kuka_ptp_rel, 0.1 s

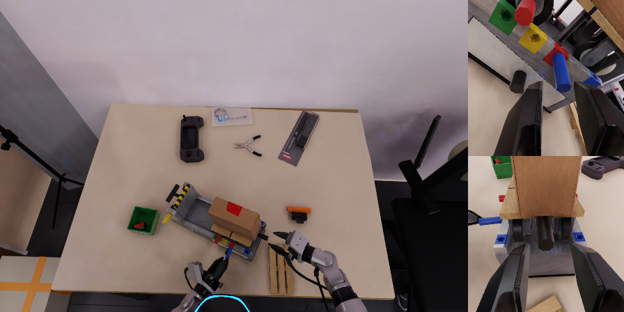R joints -37 -88 42 -5 72 -4 44, 296 -133 152, 40 84 -35, 90 -43 0, 35. L joints 5 33 -37 -32 -63 -5 14, 236 25 77, 84 -53 -15, -25 -60 76, 26. Camera 67 -24 1099, 48 3 -88, 5 -100 -1

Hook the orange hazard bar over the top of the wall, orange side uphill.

R: PTP_REL {A1 -0.35, A2 -2.32, A3 -0.82, A4 -0.05, A5 2.29, A6 1.18, A7 -0.20}
R: GRIP(41.6)
L: PTP_REL {A1 1.71, A2 1.12, A3 0.21, A4 -1.09, A5 0.21, A6 -0.63, A7 -0.65}
L: GRIP(26.3)
